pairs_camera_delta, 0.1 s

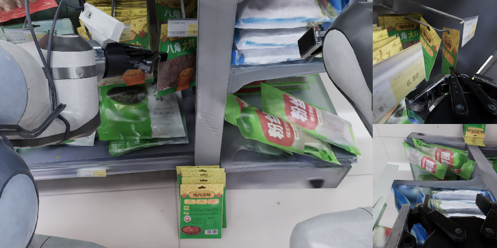R 261 -126 691, -2 19 98, -99 12 -4, 88. L -58 -159 902, 76 -17 62, 62 46 -64, 4. Camera 1130, 0 -62 -78

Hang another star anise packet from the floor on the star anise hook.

L: position x=+4 y=-6 z=+7 rotation rx=-0.1 ry=-1.5 rz=-2.6 grip=-4
